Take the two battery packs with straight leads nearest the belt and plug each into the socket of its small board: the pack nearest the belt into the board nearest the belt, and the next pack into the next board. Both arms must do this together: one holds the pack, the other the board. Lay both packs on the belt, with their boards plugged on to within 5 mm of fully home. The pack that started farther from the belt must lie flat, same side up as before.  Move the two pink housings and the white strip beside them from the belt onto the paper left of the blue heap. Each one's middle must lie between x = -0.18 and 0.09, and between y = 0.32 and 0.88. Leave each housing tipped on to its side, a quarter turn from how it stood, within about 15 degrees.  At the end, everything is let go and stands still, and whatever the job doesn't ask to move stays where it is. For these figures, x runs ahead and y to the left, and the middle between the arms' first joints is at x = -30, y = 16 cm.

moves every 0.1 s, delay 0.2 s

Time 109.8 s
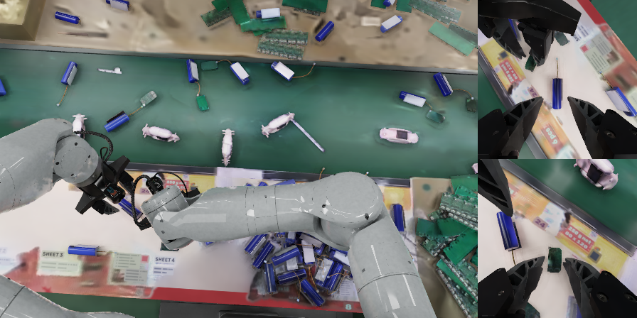C572 R458757309483594530586500550037e545679288 L433750310523596482436501423042e398630270

L500512500
L500504499
hold
hold
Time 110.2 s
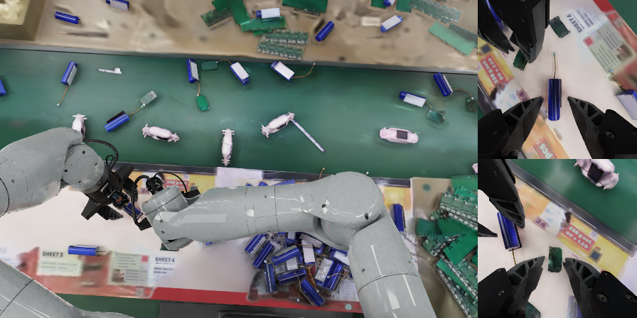C572 R458757309483594530587500550037e545679288 L433758309523596481436500423042e400634274

R500502500 L501500501500500500460
R500504500 L501500501500500500460
R500506500 L500500500500500500473
R500507499 L500500500500500500482
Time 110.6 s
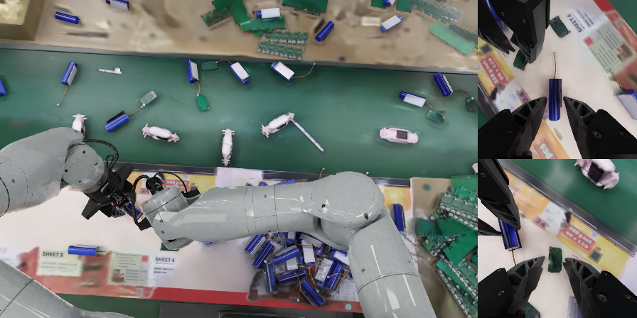C572 R458758309483594530587500550037e545679288 L433758309523596481436500423023e400634274

R500504499499500500464 L500500500500500500482
R500502499499500500464 L500500500500500500482
R501500498499500500478 L500490501
R501500498499500500478 L500480502
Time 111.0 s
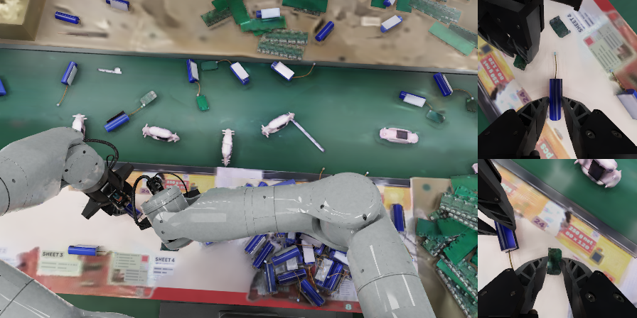C572 R457759309483594530587500550023e544680288 L433758310523596481436500423019e400634274

R501500498500500500478 L500479519501502499490
L498482533501504499490
R501490499 L496489534501504501490
R501481499 L497496525
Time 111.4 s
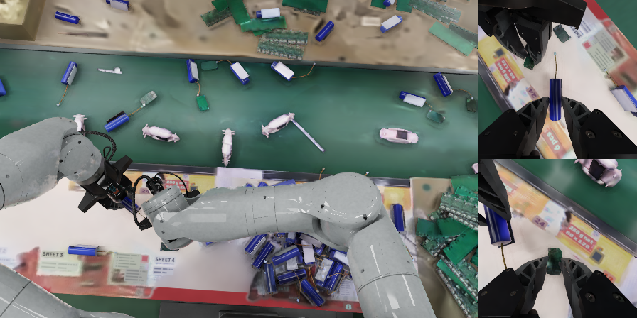C572 R457759309483594530587500550023e545679288 L433751314523595481435500424019e400632274

R499476497500491501490 L499500512
R500478493500482501490 L499500503
R502484493500478500490 L500500499
R501488493501475500490
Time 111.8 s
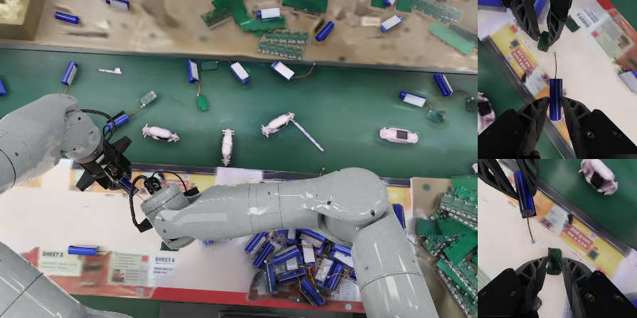C572 R458752307480594527582500558023e547676289 L432749323522596481433500426019e405632279

R502491494501481500490
R503495496500487500490
R501497498500493500490
R502499500
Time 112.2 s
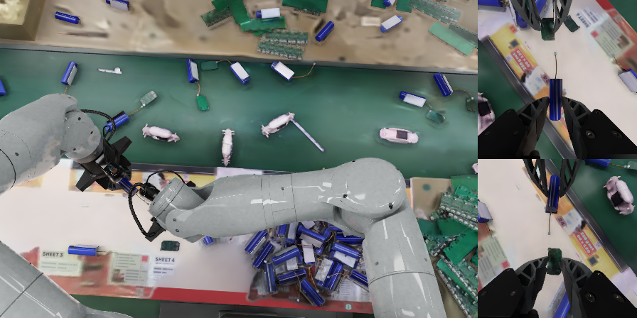C572 R458748304472594520560501580023e551671291 L432749322521596481433500426019e405632279

hold
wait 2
L502498497
L505497494
L506498493
